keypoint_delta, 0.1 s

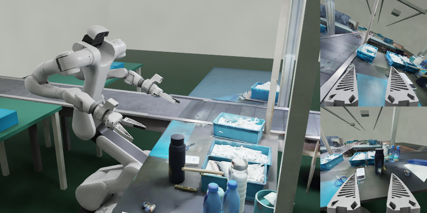R -109 647 1392, 86 37 -36, -40 4 -92, 119. L 99 643 1846, 85 36 -40, -28 -34 -90, 119. Base. Camera 824, 0 34 94, 100 0 0

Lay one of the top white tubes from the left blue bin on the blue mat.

R500500500 L500500500 B509496497
